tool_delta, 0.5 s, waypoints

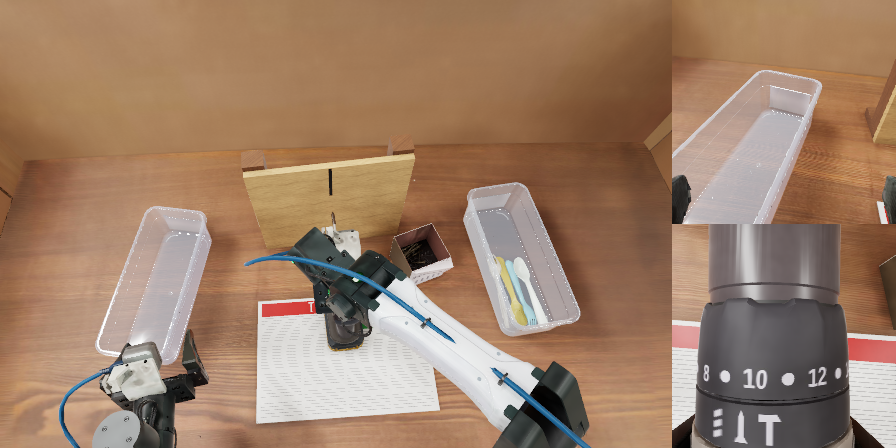R 7 754 275, -5 93 37, 99 1 11, 53. L -289 725 171, -20 25 95, 98 -3 22, 94. Camera 933, -1 88 47, 100 1 0

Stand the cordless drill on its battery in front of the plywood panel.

R498502505498499498542 L500501500499500500501
